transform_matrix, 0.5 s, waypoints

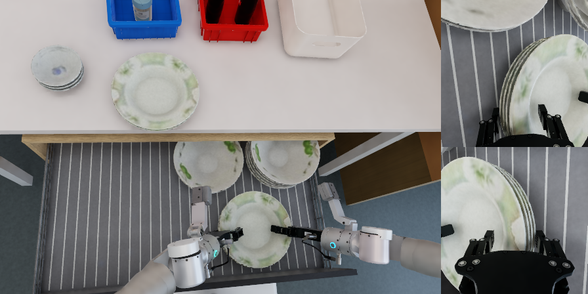R 211 -136 -153, 23 51 -83, 2 -86 -52, 55. L 207 18 -156, 26 -49 -83, 3 -85 52, 55. Camera 150 195 728, 32 -18 -93, -5 -98 17
right matrix: 0.973 0.020 0.228 0.211 -0.101 -0.856 0.507 -0.136 0.205 -0.516 -0.831 -0.153; gripper: 0.055
left matrix: 0.965 0.025 0.260 0.207 0.156 -0.855 -0.495 0.018 0.209 0.518 -0.829 -0.156; gripper: 0.055

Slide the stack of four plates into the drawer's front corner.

right matrix: 0.975 0.018 0.222 0.206 -0.099 -0.859 0.503 -0.150 0.200 -0.512 -0.835 -0.107; gripper: 0.056
left matrix: 0.974 -0.023 0.227 0.214 0.098 -0.856 -0.507 0.012 0.206 0.516 -0.831 -0.158
